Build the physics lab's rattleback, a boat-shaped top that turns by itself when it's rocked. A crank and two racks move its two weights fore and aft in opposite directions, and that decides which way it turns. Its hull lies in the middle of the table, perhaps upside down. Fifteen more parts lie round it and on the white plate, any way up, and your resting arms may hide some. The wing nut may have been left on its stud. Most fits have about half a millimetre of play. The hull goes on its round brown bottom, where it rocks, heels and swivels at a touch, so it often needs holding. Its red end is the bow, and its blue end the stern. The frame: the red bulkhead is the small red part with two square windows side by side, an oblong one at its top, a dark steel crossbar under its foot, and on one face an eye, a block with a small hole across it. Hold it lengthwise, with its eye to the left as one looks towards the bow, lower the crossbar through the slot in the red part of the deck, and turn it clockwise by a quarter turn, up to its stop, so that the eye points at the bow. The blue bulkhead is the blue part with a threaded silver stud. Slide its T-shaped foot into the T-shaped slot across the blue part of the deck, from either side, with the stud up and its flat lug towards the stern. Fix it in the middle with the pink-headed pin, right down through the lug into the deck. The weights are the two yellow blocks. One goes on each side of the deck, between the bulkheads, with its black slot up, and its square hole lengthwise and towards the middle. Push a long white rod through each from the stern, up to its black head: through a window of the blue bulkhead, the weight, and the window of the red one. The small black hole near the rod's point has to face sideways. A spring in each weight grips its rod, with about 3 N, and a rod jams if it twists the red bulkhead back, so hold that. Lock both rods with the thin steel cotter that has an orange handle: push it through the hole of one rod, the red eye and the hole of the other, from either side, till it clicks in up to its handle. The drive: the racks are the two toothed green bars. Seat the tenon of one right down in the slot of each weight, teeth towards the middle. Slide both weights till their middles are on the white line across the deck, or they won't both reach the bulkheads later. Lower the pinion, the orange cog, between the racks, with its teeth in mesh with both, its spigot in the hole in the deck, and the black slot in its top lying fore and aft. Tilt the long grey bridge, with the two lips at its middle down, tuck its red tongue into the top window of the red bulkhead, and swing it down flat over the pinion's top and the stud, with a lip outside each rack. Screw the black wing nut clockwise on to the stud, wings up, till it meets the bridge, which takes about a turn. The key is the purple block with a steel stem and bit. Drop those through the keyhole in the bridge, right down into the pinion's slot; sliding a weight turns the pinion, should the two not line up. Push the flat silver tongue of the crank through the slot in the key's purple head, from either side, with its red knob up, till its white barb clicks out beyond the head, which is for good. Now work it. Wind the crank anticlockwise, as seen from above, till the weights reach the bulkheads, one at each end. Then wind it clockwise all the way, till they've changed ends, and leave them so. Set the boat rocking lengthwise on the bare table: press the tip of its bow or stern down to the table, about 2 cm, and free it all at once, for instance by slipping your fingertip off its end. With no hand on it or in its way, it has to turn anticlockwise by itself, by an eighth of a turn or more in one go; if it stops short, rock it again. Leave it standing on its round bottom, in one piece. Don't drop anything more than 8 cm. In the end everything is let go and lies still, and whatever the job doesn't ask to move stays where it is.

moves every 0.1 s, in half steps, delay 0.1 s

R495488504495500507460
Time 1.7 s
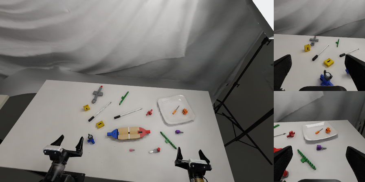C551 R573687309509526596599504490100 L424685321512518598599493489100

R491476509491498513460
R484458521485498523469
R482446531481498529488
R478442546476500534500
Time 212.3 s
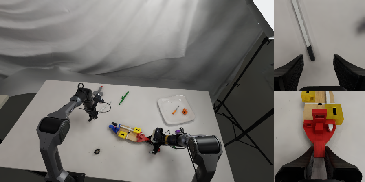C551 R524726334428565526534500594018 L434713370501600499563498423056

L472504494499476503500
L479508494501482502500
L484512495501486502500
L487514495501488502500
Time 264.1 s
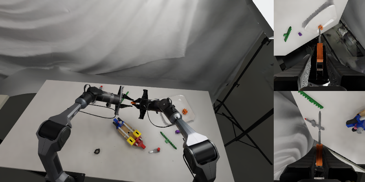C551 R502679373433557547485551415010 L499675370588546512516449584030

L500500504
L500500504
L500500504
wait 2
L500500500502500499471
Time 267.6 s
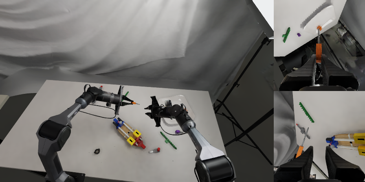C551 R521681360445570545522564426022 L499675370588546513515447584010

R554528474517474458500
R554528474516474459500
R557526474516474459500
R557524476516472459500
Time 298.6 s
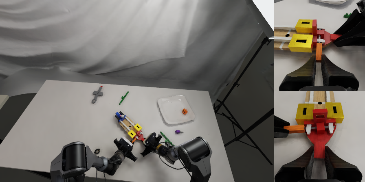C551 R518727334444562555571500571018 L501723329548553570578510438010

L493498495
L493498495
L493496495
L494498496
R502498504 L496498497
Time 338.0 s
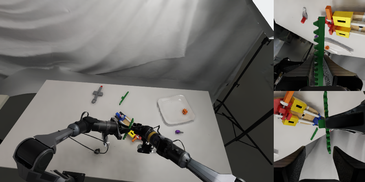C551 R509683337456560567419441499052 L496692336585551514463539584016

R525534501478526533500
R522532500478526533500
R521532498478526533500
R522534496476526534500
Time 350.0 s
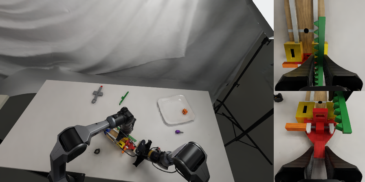C551 R503727321437564543556499583018 L492713338497600503556499583016

L497504499
L496504497
L496504497
L496504497
L497504499
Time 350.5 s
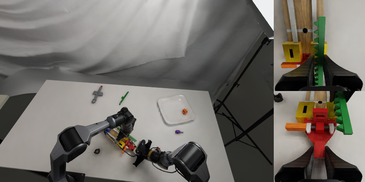C551 R503727321437564543556499583018 L492713338497600503557499582016

hold
hold
hold
hold
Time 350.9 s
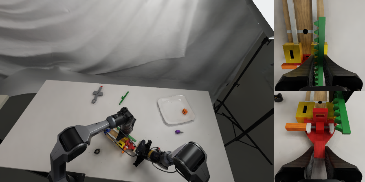C551 R503727321437564543556499583018 L491714338497600503557500582016

hold
L500500496
L501498493
L501498493
L502496495
L503496496
L504494498
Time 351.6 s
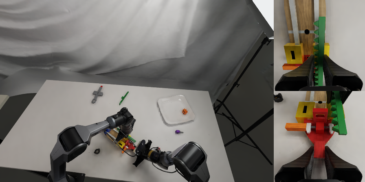C551 R503727321437564543556500583018 L491714337496600502557501582016

L504494498
L504494498
L504494498
L504494498
L503496501
L503496501
hold
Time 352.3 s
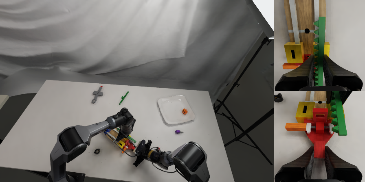C551 R503727321437564543556500583018 L491714337497600502557500582016

hold
L501500502
L500502504501502497490
L499504503
L498504501
L496508500
L495508498
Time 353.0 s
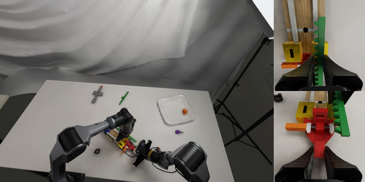C551 R503727321437564543556500583018 L492714337498600503557499582016

L493508499
L493510499
L494514501
L496518500
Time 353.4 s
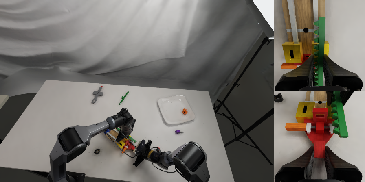C551 R503727321437564543556500583018 L492715337498600503557499582016

L496518500
L496522500
L496526502
L496526502
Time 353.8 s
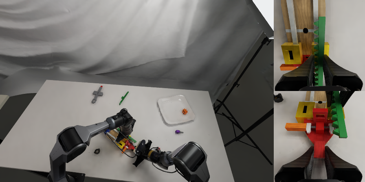C551 R503727321437564543556500583018 L491716337499600503557498582016

L496524502
L496522502
L496518502
L496518502
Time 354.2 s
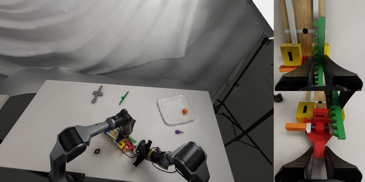C551 R503727321437564543556500583018 L491717337499600503557498582016

L496516502
L496516502
L496514502
L498508501
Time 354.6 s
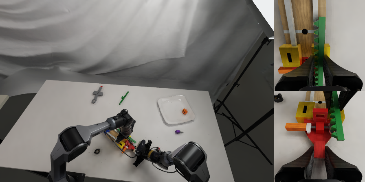C551 R503727321437564543556500583018 L491718337499600503557498582016

L497504499
hold
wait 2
L487500506
L476500514
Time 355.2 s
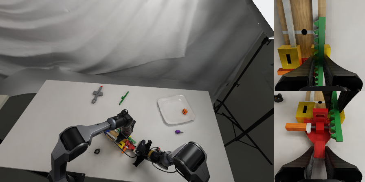C551 R503727321437564543556500583018 L491719337498600503558499582016

L468500520
L460500527
L464500522
L460500524
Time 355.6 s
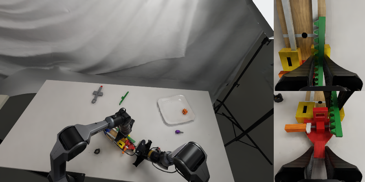C551 R503727321437564543556500583018 L490719338501600501558499582016

L460500527503500505490
L460500527503500505490
L464502522503498505490
L464502522503498505490
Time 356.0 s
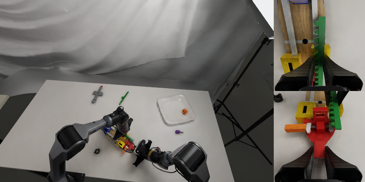C551 R503727321437564543556500583018 L487718340501600501558499582016

L464502522503500505490
L460502524503500505490
L461502526503498505490
L464502522503498505490
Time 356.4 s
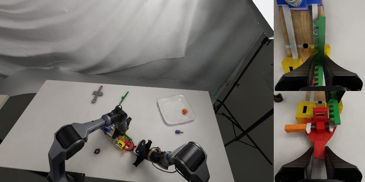C551 R503727321437564543556500583018 L485718341501600501558499582016

L469502519503500505490
L473502518503500505490
L474502515503500505490
L474502515503498505490
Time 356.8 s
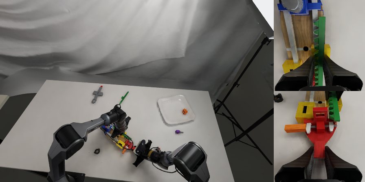C551 R503727321437564543556500583018 L484718342501600501558499582016

L474502515503498505490
L474502515503498505490
L476502514503498505490
L476502514503500505490
L476502514503500505490
L471502519503500505490
L466502521503498505490
L466502521503498505490
L464502522503498505490
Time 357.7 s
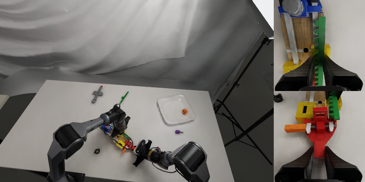C551 R503727321437564543556500583018 L483718343501600501558499582016

L464502522503500505490
L466502521503500505490
L469502519503500505490
L472502516503498505490
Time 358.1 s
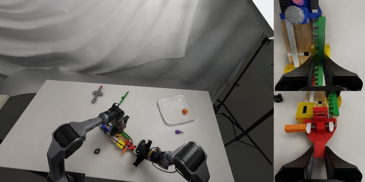C551 R503727321437564543556500583018 L481718344501600501558499582016

L474502515503498505490
L474502515503498505490
L476502514503500505490
L478502513503500505490
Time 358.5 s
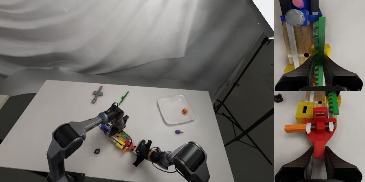C551 R503727321437564543556500583018 L481718344501600501557499582016

L481502511
L486502507
L491502504
L496502502
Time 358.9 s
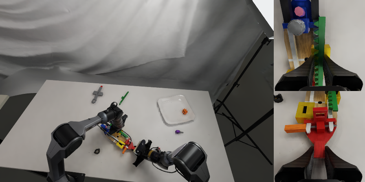C551 R503727321437564543556500583018 L478718346499600502558499582016

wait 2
L506502495
L511500490
L514502487
L515502486
L519500484
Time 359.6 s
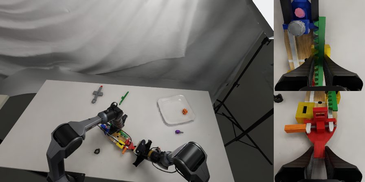C551 R503727321437564543556500583018 L478718346499600503558498582016

L523500480
L529502477
L525500479
L525502479
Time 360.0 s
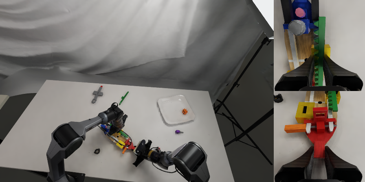C551 R503727321437564543556500583018 L478718346497600504557498582016

L525502479
L525502479
L526502481
L525502479
L523502480
L526502481
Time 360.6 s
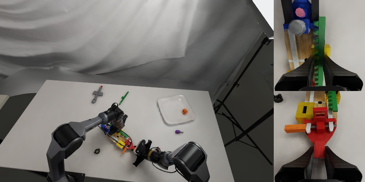C551 R503727321437564543556500583018 L478718346497600504557498582016

L522502482
L522502482
L522498482
L522496482496498497490
L520494486496496497490
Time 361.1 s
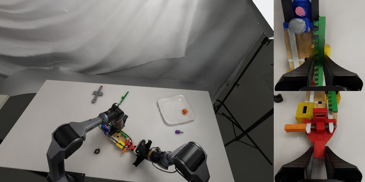C551 R503727321437564543556500583018 L479718346497600505558498582016

L517492489496496495490
L517492489496496495490
L517492489
L517492489
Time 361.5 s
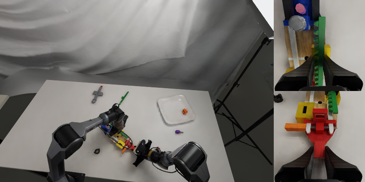C551 R503727321437564543556500583018 L479718345497600504557498582016

L517492489
L517492489
L514492493
L511494495
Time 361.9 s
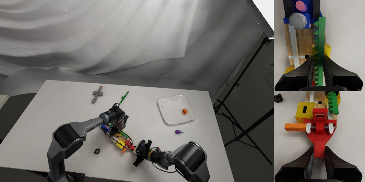C551 R503727321437564543556500583018 L480718345497600503556499583016

L507496496
L504496500
hold
hold
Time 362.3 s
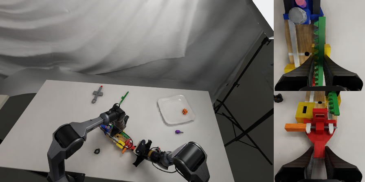C551 R503727321437564543556500583018 L481717344498600502555499583016

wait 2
L501502502
L501506502
L501504502502500499516
L501504502502502499516
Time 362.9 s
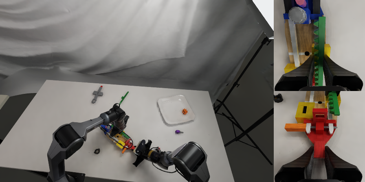C551 R503727321437564543556500583018 L481717344498600502556499583017

L501504502502500499512
L495504507
L489504510
L489504510
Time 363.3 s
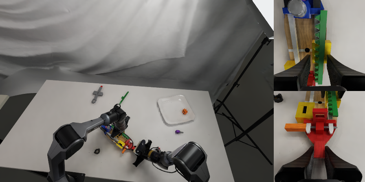C551 R503727321437564543556500583018 L483717343499600502556499583030

L492504506
L491504504
L492504502
L494502501
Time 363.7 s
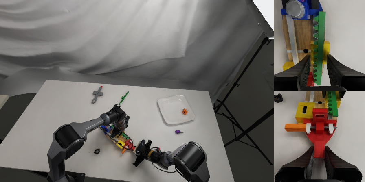C551 R503727321437564543556500583018 L482718343499600502556499583031

hold
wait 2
L499482498
L499462498
L501444506500504500500
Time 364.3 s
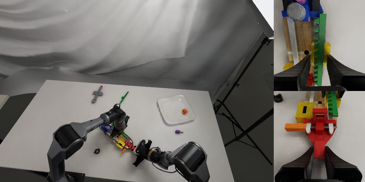C551 R503727321437564543556500583018 L482718343498600502556499583031

L502430513502508499500
L504442531506522495526
L506460544507534492526
L507480555512542492514
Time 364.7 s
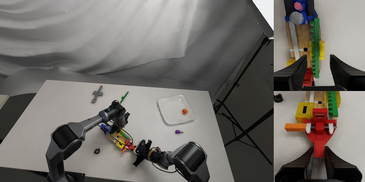C551 R503727321437564543556500583018 L482710346500600504560497580048

L509492558512544492500
L509504560513546494500
L511506564514546493500
L510504566516546492500
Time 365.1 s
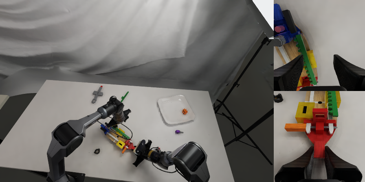C551 R503727321437564543556500583018 L481710355503600508577492563056

L510504566517546494500
L508502567520546495500
L509502569520544495500
L508500570521544497500
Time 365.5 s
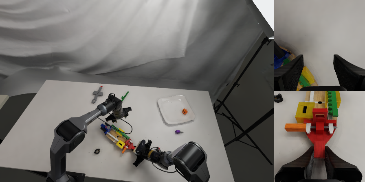C551 R503727321437564543556500583018 L481712365508599515590486542056

L506498571521544497500
L503498570523544497500
L503498570524544499500
L501496571525542501500
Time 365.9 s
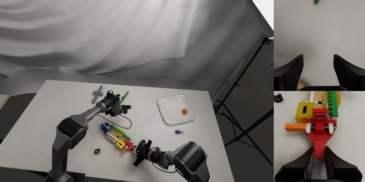C551 R503727321437564543556500583018 L480714375513597522597483518056

L499496572526542503500
L498494572526542503500
L498494572527542505500
L497492571528540506500
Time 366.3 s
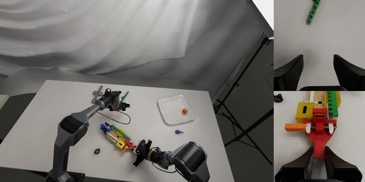C551 R503727321437564543556500583018 L478715385516594529599485494056

L494490570529540506500
L493490568528538506500
L493488563528534506500
L496488551522526505500
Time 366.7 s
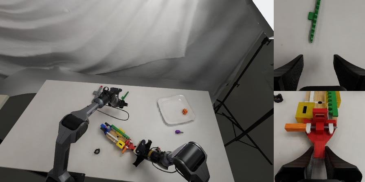C551 R503727321437564543556500583018 L476716395519591537595492471056

L502494541517520503500
L509498536514514502500
L509500531512510501500
L510498529511508499500
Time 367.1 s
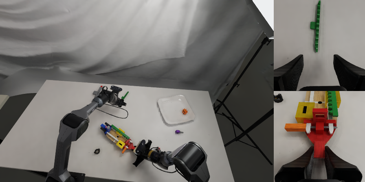C551 R503727321437564543556500583018 L475717400520589541592497461056

L509496527509506500500
L507496528509506500500
L506496526509506500500
L507496523508506498500
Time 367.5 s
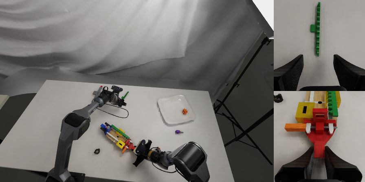C551 R503727321437564543556500583018 L475719402520588542591499458056

L507492519508504498500
L508488516507502496500
L509486513507502496500
L508486512505502497500
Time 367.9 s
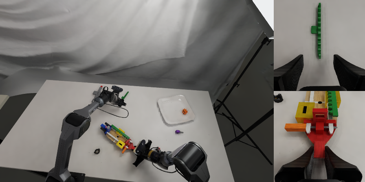C551 R503727321437564543556500583018 L475720404520588543590501456056

L507486510
L507486510
L506488508
L505492506
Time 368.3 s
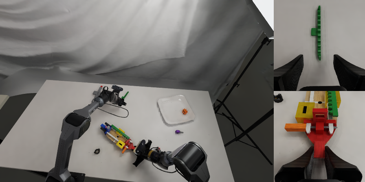C551 R503727321437564543556500583018 L475719404521587545590501456056

L504496503
hold
hold
hold
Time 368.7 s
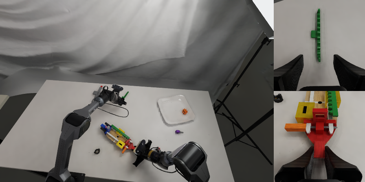C551 R503727321437564543556500583018 L476719405522587545590501456056

L507516505500500500478
L512528510500500500478
L514532511500500500488
L510530511
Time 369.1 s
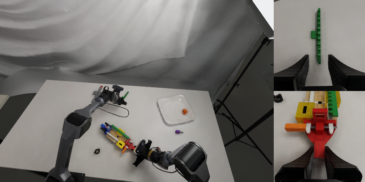C551 R503727321437564543556500583018 L476721406522587545590501456035

L510524511
L510518511
L508510507
L509510505
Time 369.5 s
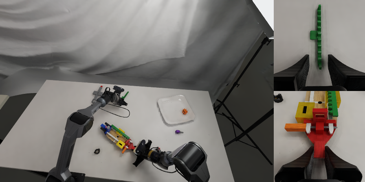C551 R503727321437564543556500583018 L477726408521587545590501456035

L509510505
L510512506
L510514506
L509510505
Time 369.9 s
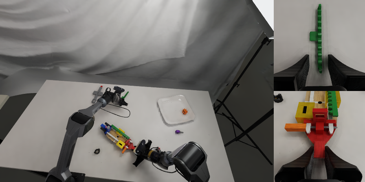C551 R503727321437564543556500583018 L477728409521587545590501456035

L507504501
L506500499
L506498499
L506498499
L506498499
L505498497
